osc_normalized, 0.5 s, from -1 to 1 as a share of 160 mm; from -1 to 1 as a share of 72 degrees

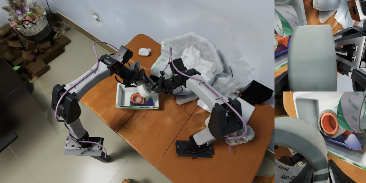R 273 -81 185, 3 70 -71, -6 -71 -70, 18. L 280 -10 239, -5 -71 -70, -6 -70 72, 74. Camera -165 -4 959, 48 2 -88, 4 -100 0

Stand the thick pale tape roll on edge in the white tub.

[0.003, -0.008, -0.007, -0.003, 0.000, -0.003, 1.00, -0.021, -0.006, -0.038, 0.009, 0.015, -0.003, 0.27]
